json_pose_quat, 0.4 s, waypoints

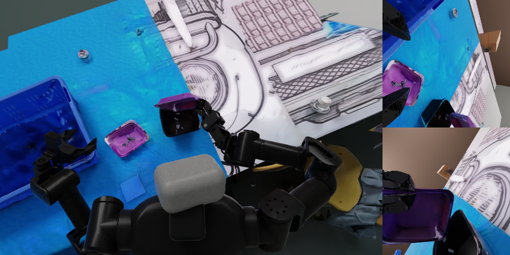R 502 -50 258, 85 38 -35, -52 70 -49, 3. L 373 431 235, 74 -34 -58, -40 -92 3, 92. Camera 41 -13 1323, 31 0 -95, -2 -100 -1
{"right": {"position": [0.502, -0.050, 0.258], "rotation": [0.568, -0.386, 0.726, -0.038], "gripper": 0.003}, "left": {"position": [0.373, 0.431, 0.235], "rotation": [0.105, 0.872, -0.177, 0.445], "gripper": 0.092}}

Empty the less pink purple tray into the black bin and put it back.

{"right": {"position": [0.490, -0.063, 0.243], "rotation": [0.623, -0.432, 0.652, -0.005], "gripper": 0.000}}
